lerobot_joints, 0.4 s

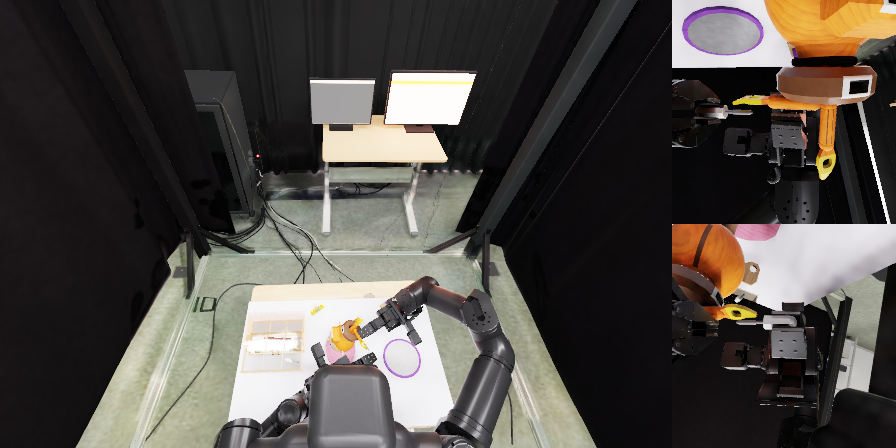R joints 84 -140 -55 -81 69 -47 -70, 370 -91 204, -45 87 -21, -29 8 95, 0. L joints 12 28 -43 -131 92 11 19, 295 -114 179, 52 -85 -12, -12 -22 97, 12. Camera -42 38 1211, 68 -4 -73, -3 -100 2
{"right_j1.pos": 84.2, "right_j2.pos": -140.3, "right_j3.pos": -54.6, "right_j4.pos": -80.9, "right_j5.pos": 69.1, "right_j6.pos": -47.2, "right_j7.pos": -70.2, "right_grip.pos": 0, "left_j1.pos": 11.8, "left_j2.pos": 28.0, "left_j3.pos": -43.1, "left_j4.pos": -131.4, "left_j5.pos": 92.5, "left_j6.pos": 11.3, "left_j7.pos": 19.3, "left_grip.pos": 11}

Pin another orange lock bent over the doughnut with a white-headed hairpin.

{"right_j1.pos": 84.3, "right_j2.pos": -140.4, "right_j3.pos": -54.6, "right_j4.pos": -81.1, "right_j5.pos": 69.1, "right_j6.pos": -47.0, "right_j7.pos": -69.8, "right_grip.pos": 0, "left_j1.pos": 12.0, "left_j2.pos": 29.2, "left_j3.pos": -42.2, "left_j4.pos": -129.9, "left_j5.pos": 93.0, "left_j6.pos": 11.4, "left_j7.pos": 17.2, "left_grip.pos": 0}
